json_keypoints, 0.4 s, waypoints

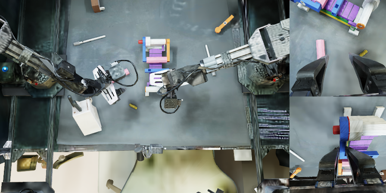R -30 -62 70, 25 0 -97, 0 100 0, 12. L -60 132 78, 23 -53 -82, -88 -46 5, 47. Camera -291 28 1039, 18 1 -98, -1 -100 -1
{"right": {"points": [-60.1, -61.4, 186.4, -29.8, -77.6, 70.4, -29.7, -46.1, 70.3]}, "left": {"points": [-87.4, 195.4, 176.7, -89.6, 116.8, 80.1, -30.6, 147.7, 76.6]}}

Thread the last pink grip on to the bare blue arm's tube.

{"right": {"points": [-60.3, -61.5, 186.4, -30.0, -71.9, 70.3, -29.9, -51.9, 70.3]}, "left": {"points": [-76.3, 235.9, 174.8, -76.0, 163.6, 73.3, -17.8, 196.5, 72.0]}}
